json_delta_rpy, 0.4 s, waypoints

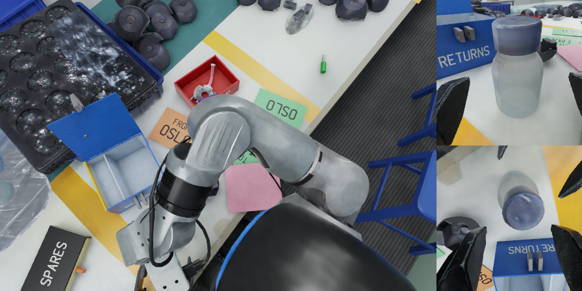R 180 73 131, 0 -1 -100, 52 86 -1, 54. L 160 113 61, 49 -87 -2, -87 -49 -1, 81. Camera 102 10 690, 18 -25 -95, -82 -57 0

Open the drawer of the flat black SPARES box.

{"right": {"position": {"x": 0.0, "y": 0.7, "z": 1.7}, "rotation": {"roll": 0.2, "pitch": 0.2, "yaw": -0.3}, "grip": 0.68}, "left": {"position": {"x": 4.7, "y": 42.8, "z": 15.7}, "rotation": {"roll": 0.4, "pitch": 0.4, "yaw": 0.4}, "grip": 1.00}}
